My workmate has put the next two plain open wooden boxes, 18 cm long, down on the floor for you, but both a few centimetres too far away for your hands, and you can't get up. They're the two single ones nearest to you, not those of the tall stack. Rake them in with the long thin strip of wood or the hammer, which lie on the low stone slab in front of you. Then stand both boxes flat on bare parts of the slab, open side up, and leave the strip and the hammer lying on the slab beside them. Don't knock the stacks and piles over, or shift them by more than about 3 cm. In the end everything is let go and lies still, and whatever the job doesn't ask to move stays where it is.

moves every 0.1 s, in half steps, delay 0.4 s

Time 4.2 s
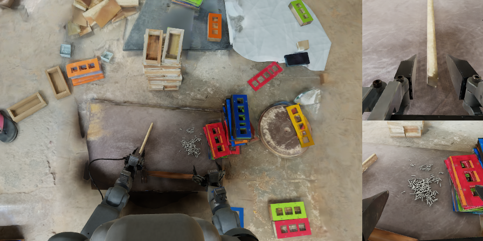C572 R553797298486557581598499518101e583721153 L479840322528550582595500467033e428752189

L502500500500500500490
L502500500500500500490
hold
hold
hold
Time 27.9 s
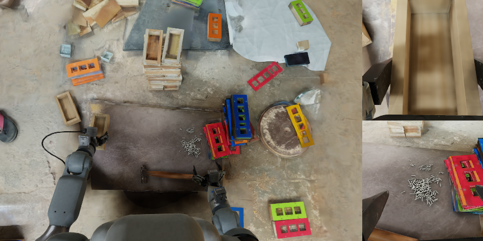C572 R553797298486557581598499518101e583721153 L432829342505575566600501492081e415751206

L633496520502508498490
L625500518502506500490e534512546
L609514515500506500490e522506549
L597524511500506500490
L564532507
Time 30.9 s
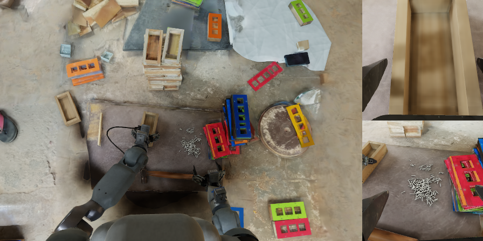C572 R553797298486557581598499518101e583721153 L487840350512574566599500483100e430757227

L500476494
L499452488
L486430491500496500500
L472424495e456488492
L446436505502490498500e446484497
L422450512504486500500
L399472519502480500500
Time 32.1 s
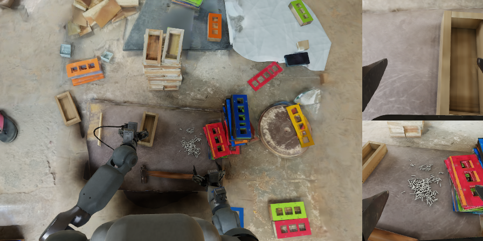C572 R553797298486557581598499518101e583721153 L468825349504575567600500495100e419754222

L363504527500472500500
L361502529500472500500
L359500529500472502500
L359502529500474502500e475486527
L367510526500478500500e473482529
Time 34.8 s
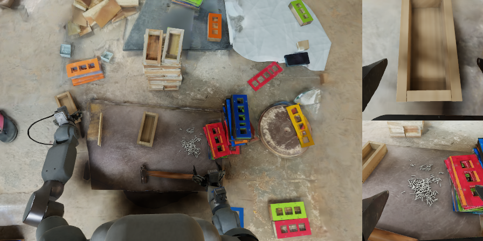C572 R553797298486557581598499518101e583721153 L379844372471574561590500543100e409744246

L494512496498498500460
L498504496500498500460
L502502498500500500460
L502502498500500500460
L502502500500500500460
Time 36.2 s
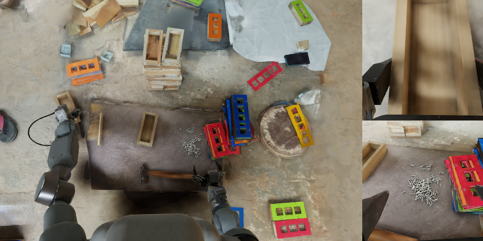C572 R553797298486557581598499518101e583721153 L376851375470575559590501544081e414741257

L544410502506508498490
L573440482504514500490
L597458471504520500490
L618482458502526498490
L624490454502528498490
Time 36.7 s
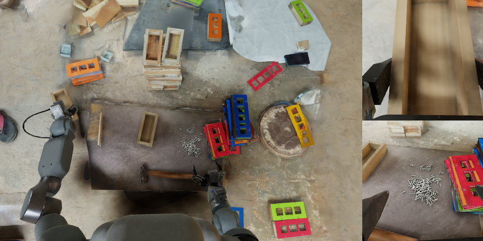C572 R553797298486557581598499518101e583721153 L379832373471575559591501542081e405743243

L628494450502528500490
L630494450502528500490
L630494450502528500490
L626492450502526500490
L624496450500526498490
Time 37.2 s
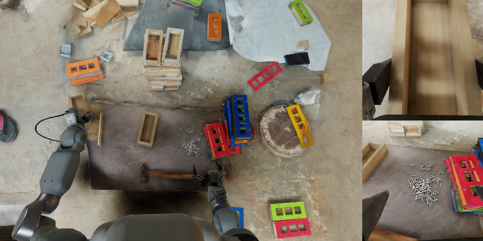C572 R553797298486557581598499518101e583721153 L406828362484575565597500523081e402744229

L624498450500526498490e493496484
L608510461502520500490e500500494
L593520471502516500490
L567530485500510500490
L546534494
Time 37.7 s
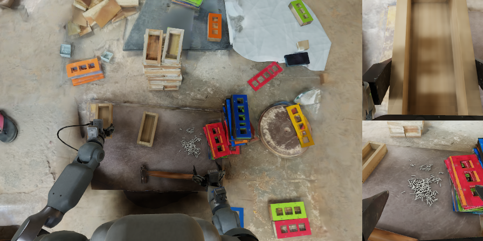C572 R553797298486557581598499518101e583721153 L433828350498575566600500503081e401745221

L518520501
L506506502
L498496506
L500496506
L500496506
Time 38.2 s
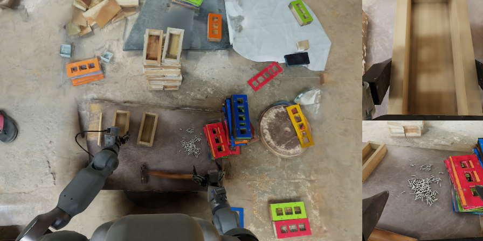C572 R553797298486557581598499518101e583721153 L451835344504575566600500493081e404747221

L500496504
hold
hold
L500510502
L500524502
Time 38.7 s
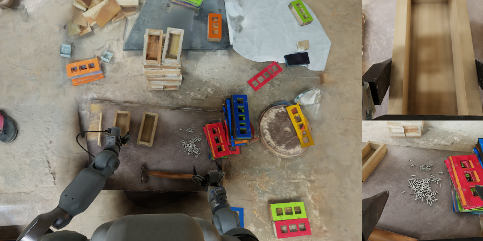C572 R553797298486557581598499518101e583721153 L451835345504575566600501493081e405747221

L500532496
L500532494
L500518498500500500521
L500508498500500500521
L500502498500500500519
L500504496498502500506
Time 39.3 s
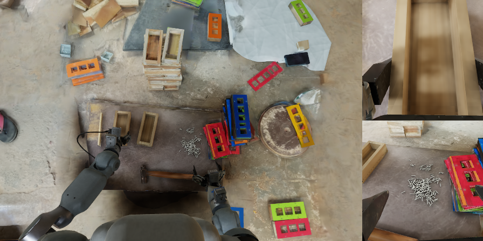C572 R553797298486557581598499518101e583721153 L451840345504574567600500493081e406748222

L502504496
hold
hold
hold
hold
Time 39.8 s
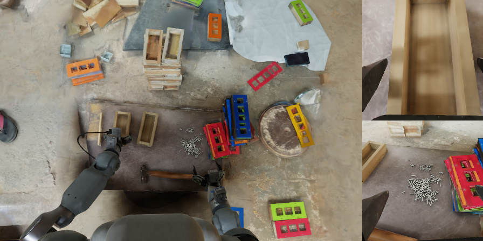C572 R553797298486557581598499518101e583721153 L452840345505574567600500493100e406748222

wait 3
L497482488
L497462474
L500436462
L504422456
L502408450
L499400448
L500408456
L500420462
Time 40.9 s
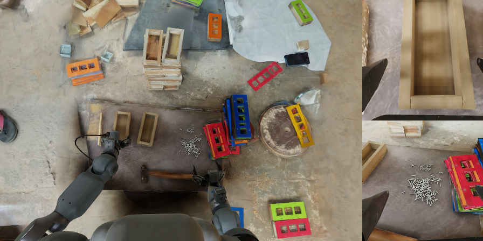C572 R553797298486557581598499518101e583721153 L450833338504575566600501493100e402745217

L501454480
L504480496e486488501
L502494500e490494506
L502494502
L504494502
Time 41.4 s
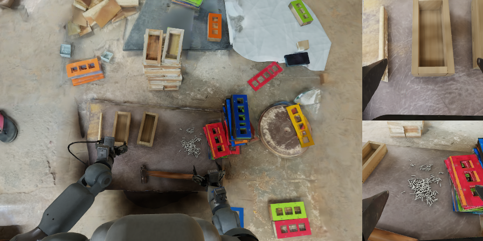C572 R553797298486557581598499518101e583721153 L448814327504575566600501493100e393737206

L504496502
L502496502
hold
hold
hold
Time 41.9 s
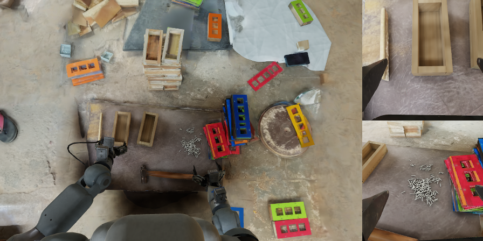C572 R553797298486557581598499518101e583721153 L449813326505575566600501493100e391736206

hold
hold
hold
hold
hold
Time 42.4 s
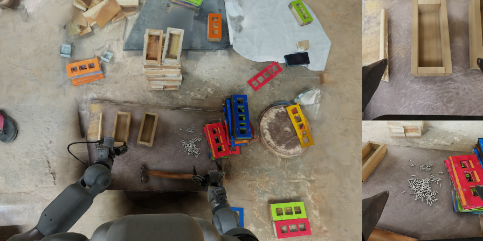C572 R553797298486557581598499518101e583721153 L449813327505575566600500493100e391736206

hold
hold
hold
hold
hold
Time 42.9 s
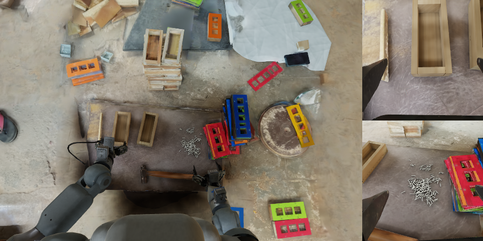C572 R553797298486557581598499518101e583721153 L449812327505575566600500493100e391736206

hold
hold
hold
hold
hold
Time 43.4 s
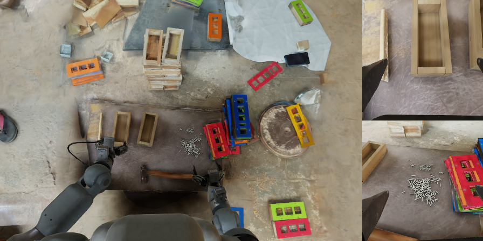C572 R553797298486557581598499518101e583721153 L449812327505575566600500493100e391736206

done
